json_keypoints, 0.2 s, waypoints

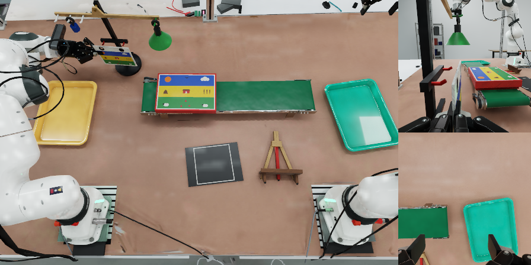R 587 -542 409, -4 0 -100, -4 -100 0, 88. L 650 497 168, -10 -99 -8, -99 10 0, 4. Camera -39 29 1042, 32 3 -95, -1 -100 -3
{"right": {"points": [592.4, -542.7, 528.4, 589.7, -488.2, 408.6, 584.9, -596.4, 408.5]}, "left": {"points": [661.7, 615.5, 178.0, 637.5, 497.8, 168.4, 661.5, 495.3, 168.5]}}

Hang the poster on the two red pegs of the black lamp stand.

{"right": {"points": [592.4, -542.6, 528.5, 589.7, -488.2, 408.6, 584.9, -596.4, 408.5]}, "left": {"points": [660.7, 614.6, 179.6, 638.5, 496.7, 169.2, 658.4, 494.7, 169.3]}}
